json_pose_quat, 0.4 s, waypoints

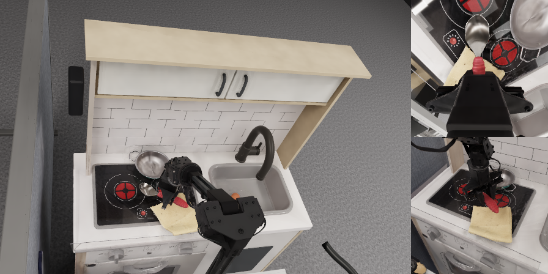R 275 13 64, 8 -7 -99, 86 -50 11, 20. Camera -206 243 885, 61 -32 -73, -19 -95 26
{"arm": {"position": [0.275, 0.013, 0.064], "rotation": [0.052, 0.865, 0.498, 0.017], "gripper": 0.020}}

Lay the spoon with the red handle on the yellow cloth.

{"arm": {"position": [0.249, -0.028, 0.053], "rotation": [0.053, 0.871, 0.488, 0.029], "gripper": 0.000}}
